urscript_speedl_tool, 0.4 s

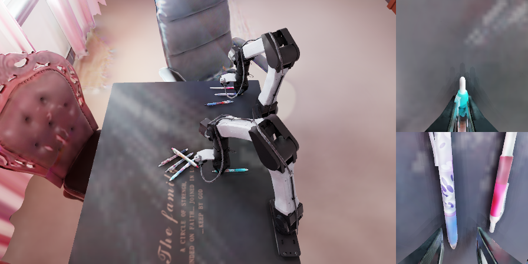R 210 928 906, 0 100 2, -2 -2 100, 37. L 92 929 453, 3 96 -27, -2 27 96, 12. Camera 948, 0 82 57, 100 0 0

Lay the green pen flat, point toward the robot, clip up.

speedl(in_tool([-0.002, -0.001, 0.000, 0.00, -0.01, 0.00]), a=5) # right
rq_move(245) # right
speedl(in_tool([0.001, 0.001, 0.001, 0.00, 0.00, 0.00]), a=5) # left
rq_move(182) # left
